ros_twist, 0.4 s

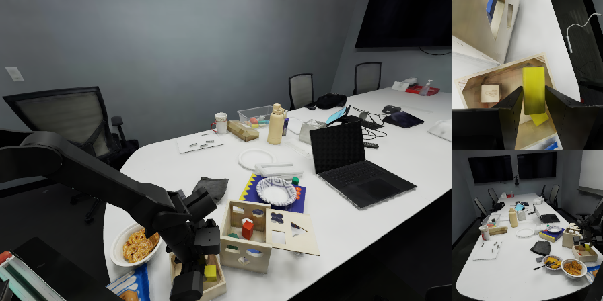R 268 -218 78, 4 -33 -94, -87 -47 13, 25. Camera 107 -373 567, 77 37 -52, 42 -91 -3

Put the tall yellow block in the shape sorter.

twist: {linear: {x: 0.090, y: -0.048, z: 0.244}, angular: {x: 0.16, y: -0.05, z: -0.35}}
gripper: {position: 0.014}
